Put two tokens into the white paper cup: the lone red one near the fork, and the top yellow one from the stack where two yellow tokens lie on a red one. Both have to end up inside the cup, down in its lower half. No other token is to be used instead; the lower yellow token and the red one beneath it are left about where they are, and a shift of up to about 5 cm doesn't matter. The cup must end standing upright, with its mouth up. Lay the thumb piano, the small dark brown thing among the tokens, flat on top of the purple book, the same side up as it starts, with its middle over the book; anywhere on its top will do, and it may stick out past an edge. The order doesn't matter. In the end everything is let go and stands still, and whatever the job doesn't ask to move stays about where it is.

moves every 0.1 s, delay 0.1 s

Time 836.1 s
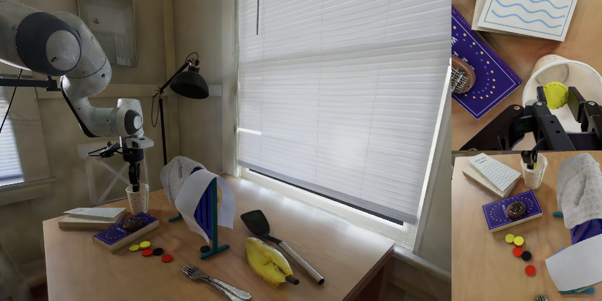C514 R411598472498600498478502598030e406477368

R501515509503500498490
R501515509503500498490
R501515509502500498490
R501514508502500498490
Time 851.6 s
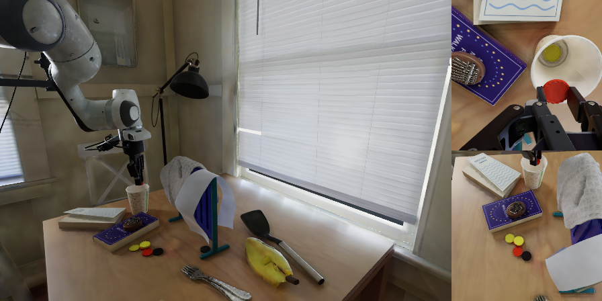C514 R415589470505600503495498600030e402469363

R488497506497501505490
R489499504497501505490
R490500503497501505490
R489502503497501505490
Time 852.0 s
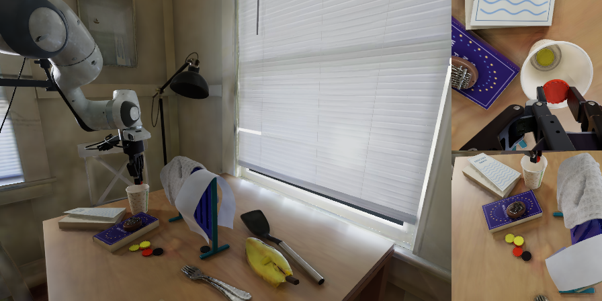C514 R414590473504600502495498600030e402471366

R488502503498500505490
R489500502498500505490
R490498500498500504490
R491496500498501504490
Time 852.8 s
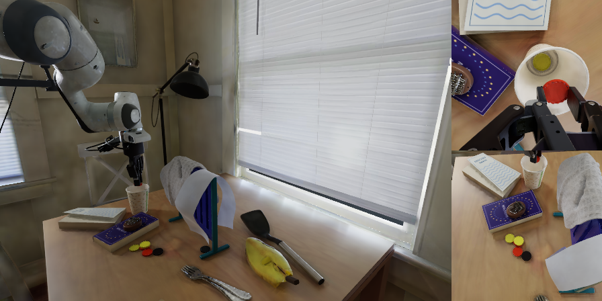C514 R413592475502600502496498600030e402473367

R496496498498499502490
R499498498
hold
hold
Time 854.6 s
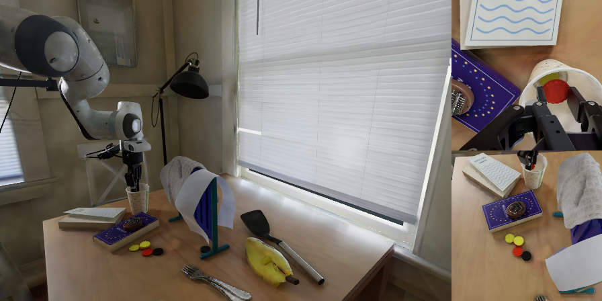C514 R409601473497600498495502600030e403478370

R507510506502500497490
R507510506502500497490
R507509506502500496490
R507509506503500496490
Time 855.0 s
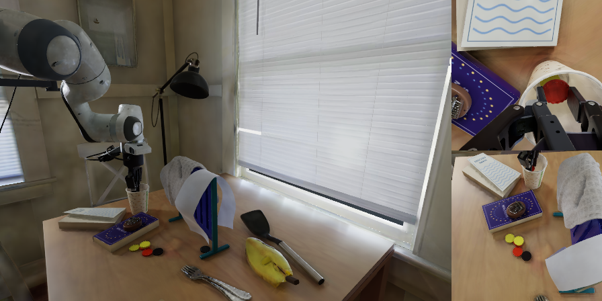C514 R409603473496600498496502600030e404480371

R507506506503500496490
R507505506503499496490
R507503505502499496490
R507502505502499496490
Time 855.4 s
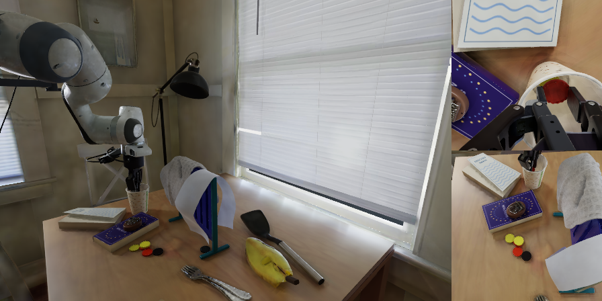C514 R409605473496600498496501600030e404480371

R507502505502499496490
R507502505502499496490
R506502504502500496490
R503502503
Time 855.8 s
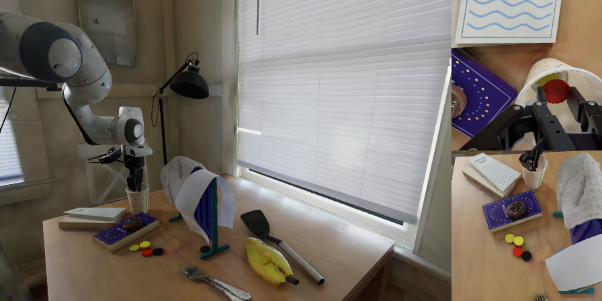C514 R411605474498600499495500600030e404481371

hold
hold
hold
hold
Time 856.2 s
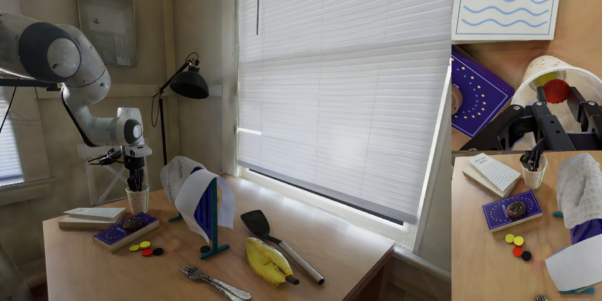C514 R411605475500600500495500600030e403481372

hold
hold
hold
hold
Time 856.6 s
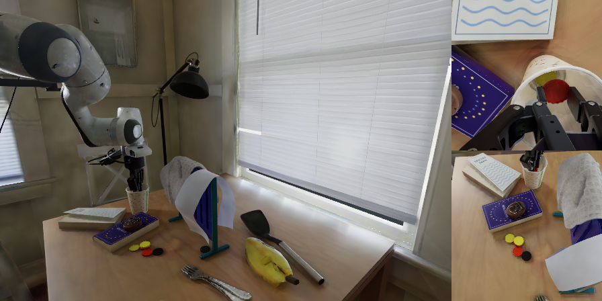C514 R411605475500600500496500600030e403481372

R500499499500500501514
R500499499500500501511
R500499499500500501511
hold
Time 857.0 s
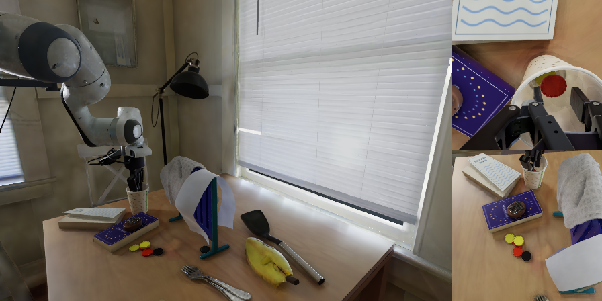C514 R411605475500600500496500600039e403481372

hold
hold
hold
R498499499
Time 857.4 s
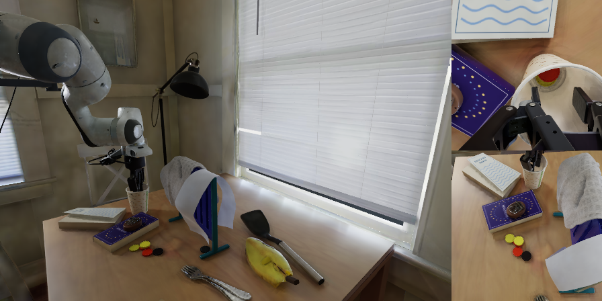C514 R412605475500600500496500600041e403481372

R497499499
R497499499
R497499499
R498488499
R499477499
R500460498
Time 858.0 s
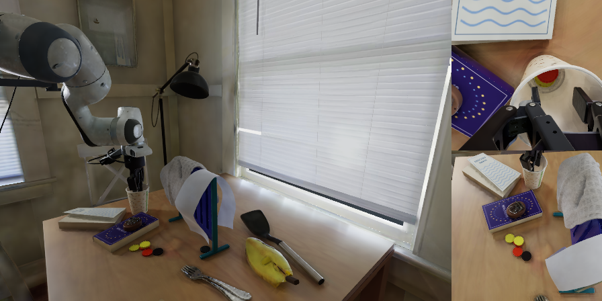C514 R411604475500600501496499600041e403480371

R500447496
R497436491
R494431487
R492439484497499500500
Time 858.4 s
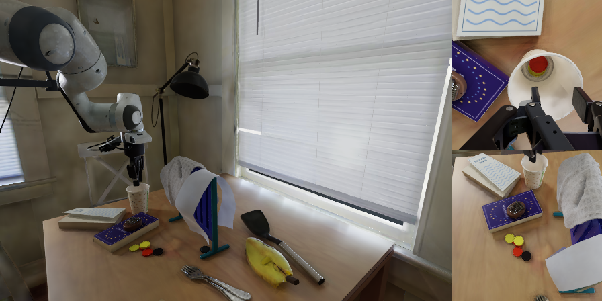C514 R411590477499600503496497600041e402474368

R491449482497499500500
R493469483497499500500
R496485485497499500500
R498496488
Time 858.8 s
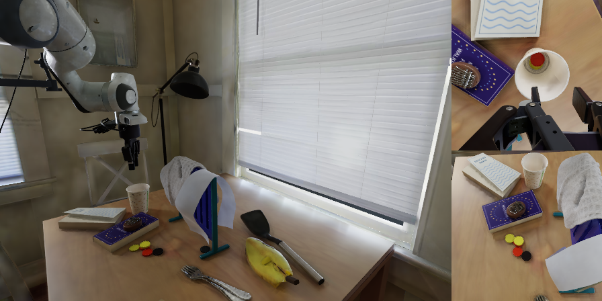C514 R409575475500600503496497600041e399467363

R499501490
R500501491
R500500493
R500498494
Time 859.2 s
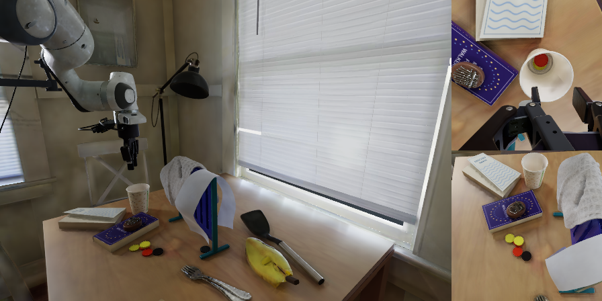C514 R409575474500600501495499600041e399466362

R500498496
R500497497
R500498499
hold
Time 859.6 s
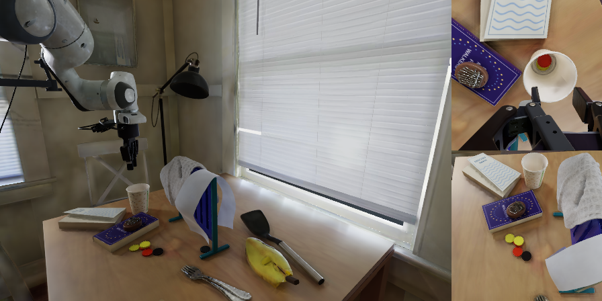C514 R409575473499600500495500600041e399466362

hold
hold
hold
hold
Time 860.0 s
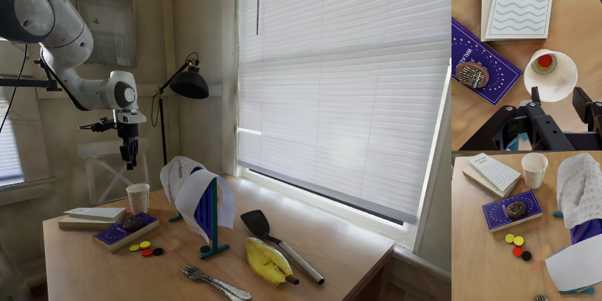C514 R409574473499600500495500600041e399465361

hold
hold
hold
hold
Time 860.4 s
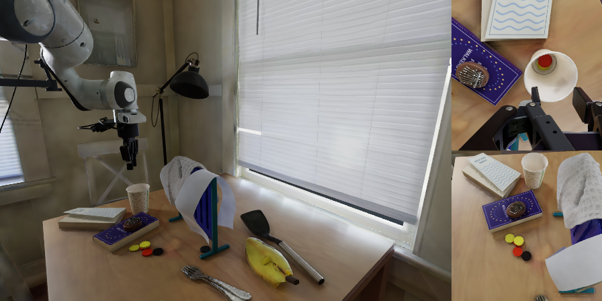C514 R409574473499600500495500600041e399465361

hold
hold
hold
hold
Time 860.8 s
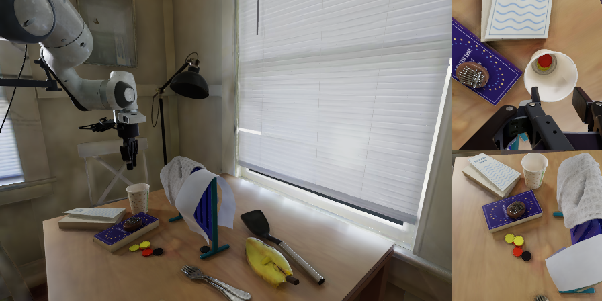C514 R409574473499600500495500600041e399465361

done
